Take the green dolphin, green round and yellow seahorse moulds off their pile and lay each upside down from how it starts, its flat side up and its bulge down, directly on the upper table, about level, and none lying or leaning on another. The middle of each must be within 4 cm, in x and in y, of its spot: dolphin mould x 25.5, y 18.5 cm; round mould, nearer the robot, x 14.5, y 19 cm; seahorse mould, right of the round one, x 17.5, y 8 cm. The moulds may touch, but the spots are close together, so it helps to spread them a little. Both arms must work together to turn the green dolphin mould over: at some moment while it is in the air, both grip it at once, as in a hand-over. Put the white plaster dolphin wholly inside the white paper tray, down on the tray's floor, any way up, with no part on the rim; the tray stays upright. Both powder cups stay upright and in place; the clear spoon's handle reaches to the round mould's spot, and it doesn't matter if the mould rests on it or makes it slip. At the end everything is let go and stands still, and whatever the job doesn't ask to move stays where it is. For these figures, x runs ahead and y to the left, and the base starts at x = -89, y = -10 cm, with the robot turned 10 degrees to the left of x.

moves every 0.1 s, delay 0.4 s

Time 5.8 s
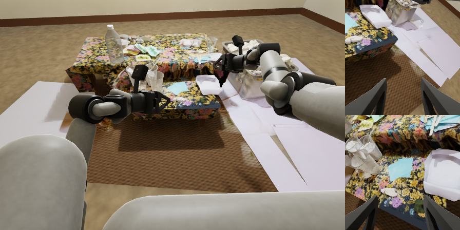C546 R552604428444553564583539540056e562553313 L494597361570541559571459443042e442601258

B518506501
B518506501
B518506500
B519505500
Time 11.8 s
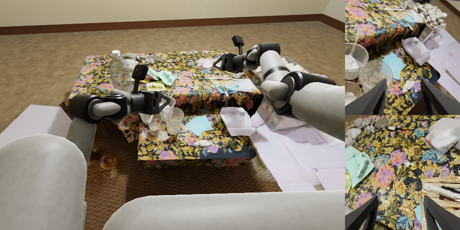C547 R552604425444553564583539540056e561554310 L494598357570541558571459443042e441602255

B519506501
B519505501
B518505500
B518505500
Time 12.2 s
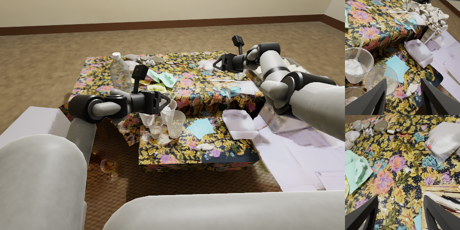C546 R552604430445553565583539539056e560554315 L494598363571541558571459443042e440602261

B518506501
B519506501
B519506500
B519505500
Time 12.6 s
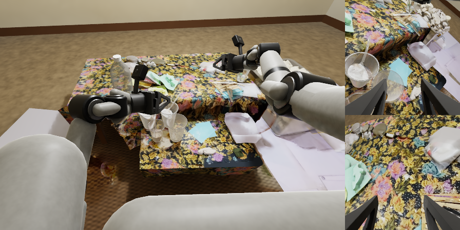C546 R552602426444553564583539540056e562552312 L494596359570541559571459443042e442600256

B519505501
B519505501
B519506500
B518506500
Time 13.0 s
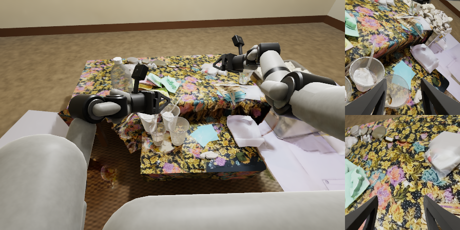C546 R553603428445553564583539540056e562553314 L495597361570541558571459443042e442601259

B518506501
B518506501
B519505501
B519505501
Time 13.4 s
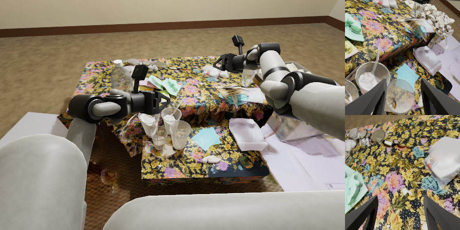C546 R553602429445553564583539540056e561552314 L494596362570541558571459443042e442600259

B519505500
B519506500
B518506501
B518506501
